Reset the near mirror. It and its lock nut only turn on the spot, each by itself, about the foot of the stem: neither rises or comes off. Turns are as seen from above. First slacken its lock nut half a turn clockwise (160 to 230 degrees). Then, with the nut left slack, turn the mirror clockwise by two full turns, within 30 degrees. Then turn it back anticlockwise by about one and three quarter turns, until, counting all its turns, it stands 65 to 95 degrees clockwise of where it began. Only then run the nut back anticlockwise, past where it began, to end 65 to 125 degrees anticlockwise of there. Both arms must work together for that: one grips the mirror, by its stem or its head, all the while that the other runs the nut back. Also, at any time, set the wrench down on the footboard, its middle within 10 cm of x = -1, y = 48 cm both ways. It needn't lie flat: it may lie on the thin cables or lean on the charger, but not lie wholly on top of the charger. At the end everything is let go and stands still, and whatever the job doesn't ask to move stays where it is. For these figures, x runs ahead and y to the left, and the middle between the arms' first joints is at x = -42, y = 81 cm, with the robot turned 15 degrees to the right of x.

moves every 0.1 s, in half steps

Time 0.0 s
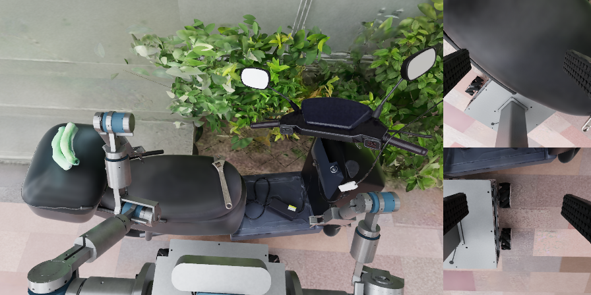C563 R609795314499600502600501494092e623763263 L415771367501600501579499561092e425738316

R493502508e496500502
R472510530504500502500e487502511
R440518560508498503500e471504520
R405524584512494503500e458504533
R374526600516492505500e448502541
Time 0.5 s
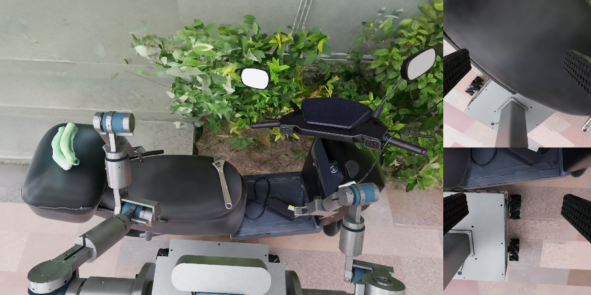C563 R592800328495599509600505496092e616763269 L415771367501600501579499561092e425738316

R348526608518492505500e441500548
R329522611520490505500e435496552
R314518606524488504500e433490552
R311510594526488502500e435486550
R315506580528488502500e437482548
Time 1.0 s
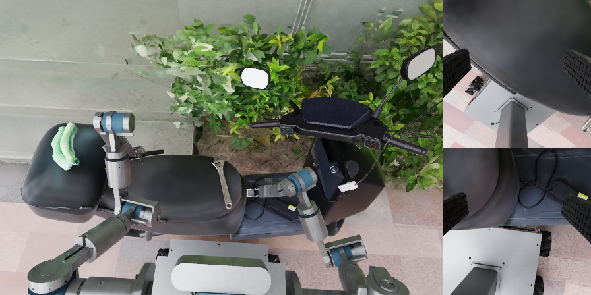C563 R545805354489595529599510506092e599761281 L415771367501600501579499561092e425738316

R326500565528486502500e442480542
R349498550524486501500e448480537
R376496538522488501500e458480531
R411496526518490501500e471486522
R451498515510494499500e485492511
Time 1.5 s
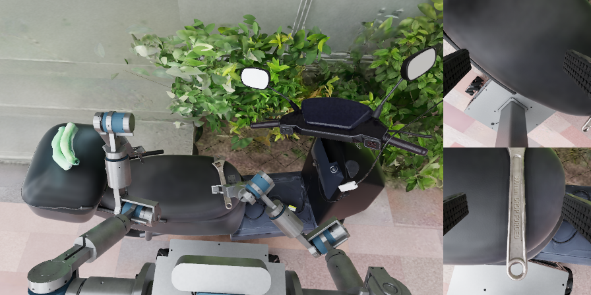C563 R511805364484588544598509518092e588757289 L415771367501600501579499561092e425738316

R484498507e494496504
R500500504
R506500504
R506500504
R506500502
R506500502
R504500502
hold
R503508510502502500473
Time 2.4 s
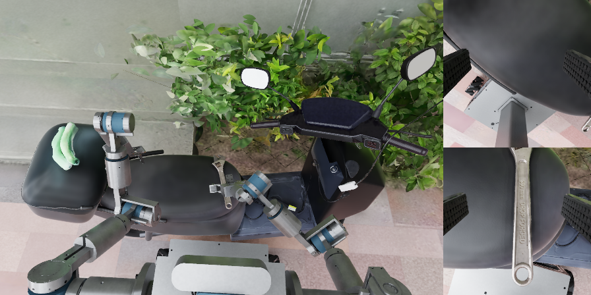C563 R510805365483587546598509518089e587756290 L415771367501600501579499561092e425738316

R501514520502502500473
R501516524502500500481
R501516522
R501518522500502502500
R501516524
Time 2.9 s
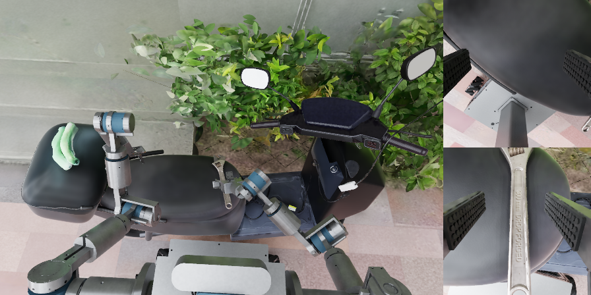C563 R510809371484587547598509517064e587756290 L415771367501600501579499561092e425738316

R501516522502500500500
R501512516
R499514514500500500484
R497516518500500500484
R497516518500500500489
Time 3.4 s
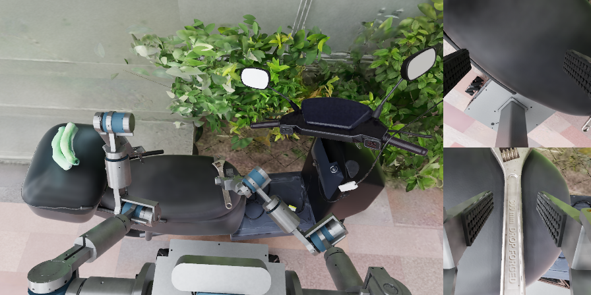C563 R511813376484587547598509516047e587756291 L415771367501600501579499561092e425738316

R495514514
R497512514
R497512512
R497510512
R497510510
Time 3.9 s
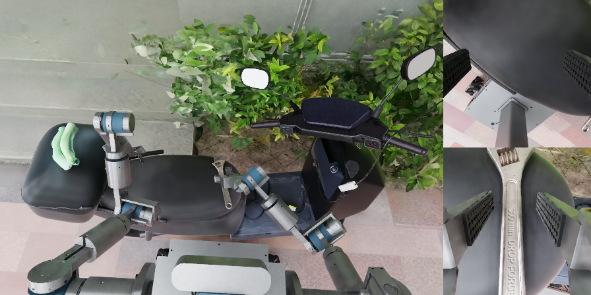C563 R510817380484587547598509516047e586755291 L415771367501600501579499561092e425738316

R498506506
R498506504
R498508506
R498508506
R498506504
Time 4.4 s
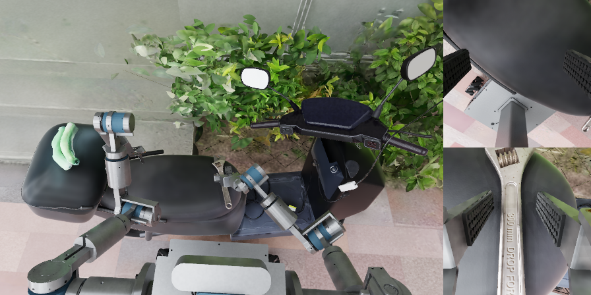C563 R509819381484587547598509516047e585755292 L415771367501600501579499561092e425738316

R498506504
R498506504
R498506504
R498506502
R498504502
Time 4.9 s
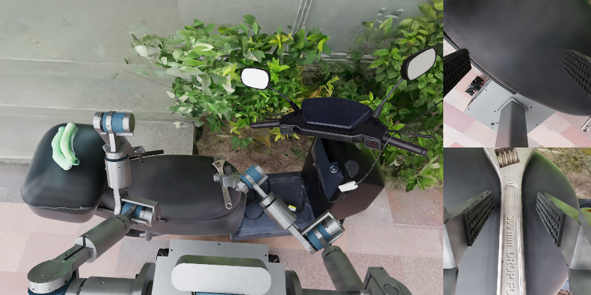C563 R509820382484587547598509516047e584755292 L415771367501600501579499561092e425738316

R498504502
R498504502
R500504502
R500502502
R500502502e506494508
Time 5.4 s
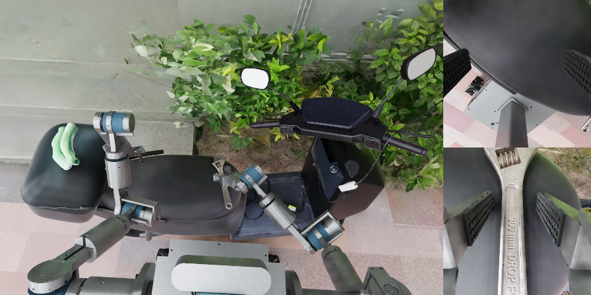C563 R508821382484586548598509517047e584754292 L415771367501600501579499561092e425738316

R500506502e506496508
R500506502
R500504500
R500504500
R500506500
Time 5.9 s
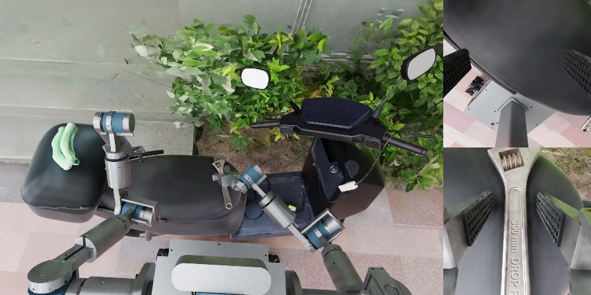C563 R508821383483586548598509517047e584754293 L415771367501600501579499561092e425738316

R500504500
R502502500500500500460
R502502500500500500460
R500502500500500500463
R502504498500500498477
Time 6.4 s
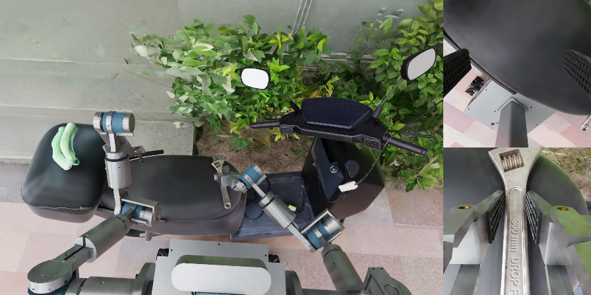C563 R506821383482586548598511517024e584754293 L415771367501600501579499561092e425738316

R502502498500500498477
R504502500500500500477
hold
R502502498
R502502498
R504502500
R502502500
R502504498
R502504498
R502502498
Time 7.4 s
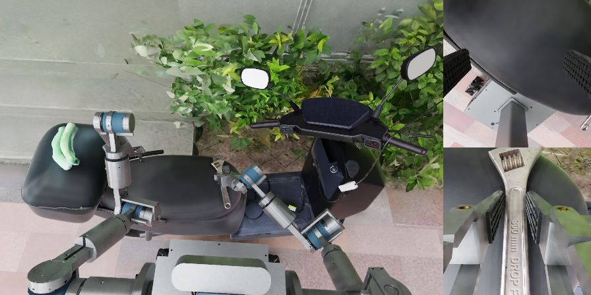C563 R506821383482586549598511517024e585754293 L415771367501600501579499561092e425738316

R508482498
R514462495
R543450485498500496490
R571444476
R583442475498500496490
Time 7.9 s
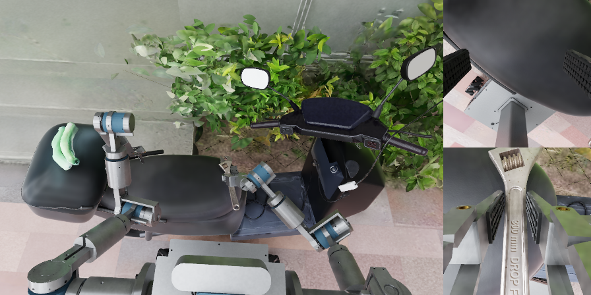C563 R518812378485588546598508517024e592754293 L415771367501600501579499561092e425738316

R582444473
R580442473498500496490
R582442473
R583442475500500496490
R583442475498500496490
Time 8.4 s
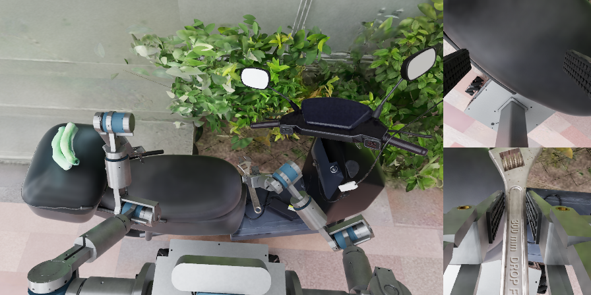C563 R539797370488589544598505517023e607753293 L415771367501600501579499561092e425738316

R580442473498500496490
R580442473498500496490
R547466485
R514488499
R500498500
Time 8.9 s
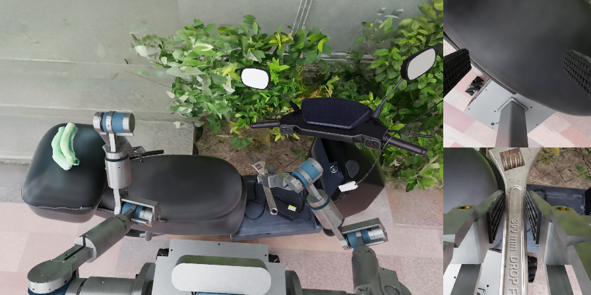C563 R552788366490590543598503517023e615750294 L415771367501600501579499561092e425738316

hold
hold
R498502506e500502498
R493510518502500504490e496506494
R488518537502502508490e491512489
R485530553501504510490e481514487
